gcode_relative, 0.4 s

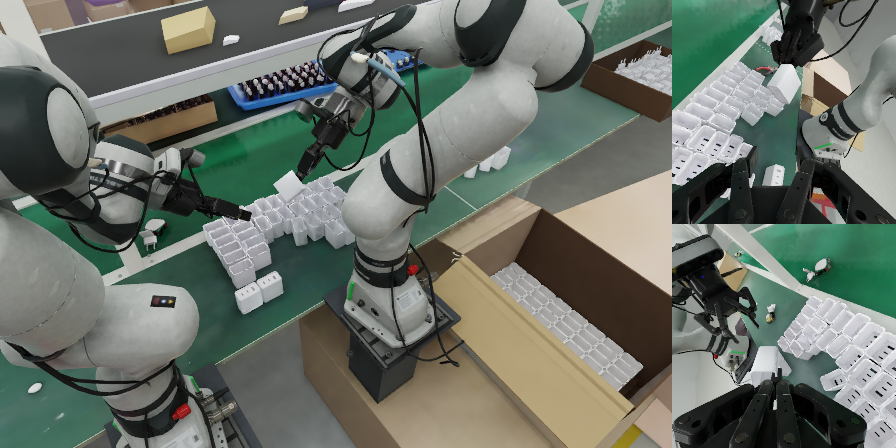R 265 -211 210, -11 78 -62, 56 -46 -69, 3. L 243 -52 205, -25 -75 -61, -84 -14 52, 56. Camera -465 197 901, 57 -41 -71, -58 -81 0

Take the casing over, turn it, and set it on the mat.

T1 G91 G1 X-0.1 Y26.1 Z9.8 A8.4 B-4.3 C3.8 S0.1
T2 G91 G1 X3.5 Y-8.4 Z15.2 A-8.8 B3.7 C3.0 S56.2
